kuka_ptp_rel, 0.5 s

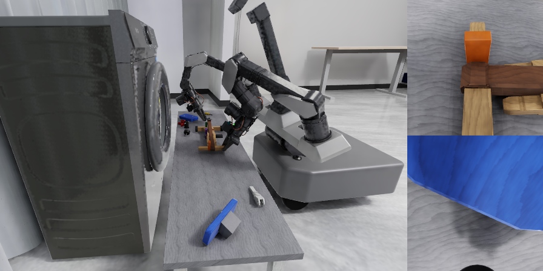R joints -7 133 -79 41 10 10, 268 -347 333, -46 18 -87, -35 -94 -1, 33. L joints -51 139 -25 -74 29 -31, 233 87 321, 51 -19 -84, -8 -98 17, 19. Camera 451 1023 770, -12 -92 -37, -99 13 -1

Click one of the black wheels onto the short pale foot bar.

R: PTP_REL {A1 -0.08, A2 -2.26, A3 0.19, A4 2.12, A5 -0.01, A6 -0.09}
R: GRIP(0.0)
L: PTP_REL {A1 -0.05, A2 0.38, A3 -0.01, A4 -0.60, A5 -0.10, A6 -0.03}
L: GRIP(0.0)
